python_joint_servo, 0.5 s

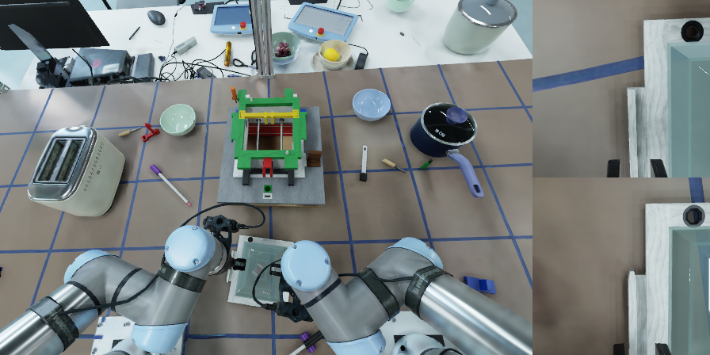R joints 124 -95 138 -133 -90 -137, 220 -66 70, 1 1 -100, 16 99 1, 21. L joints -113 -81 -141 -47 90 -12, 251 125 69, 0 0 -100, -16 -99 0, 20. Camera 182 -28 795, 41 4 -91, -2 -100 -6
right.servo_j([2.157, -1.666, 2.403, -2.328, -1.574, -2.390])
right.gripper.move(0.021)
left.servo_j([-1.966, -1.416, -2.458, -0.826, 1.568, -0.208])
left.gripper.move(0.020)

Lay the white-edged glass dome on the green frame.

right.servo_j([2.158, -1.657, 2.411, -2.343, -1.574, -2.393])
right.gripper.move(0.020)
left.servo_j([-1.966, -1.423, -2.463, -0.813, 1.568, -0.214])
